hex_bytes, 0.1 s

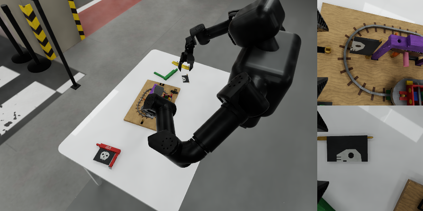R 209 1004 1169, -2 100 -1, -100 -2 -5, 66. L -60 950 716, -17 87 47, 93 30 -21, 61. Camera 1082, 0 78 63, 100 0 0

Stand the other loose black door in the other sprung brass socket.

7E97EA81480080080055A80080080080080080061B
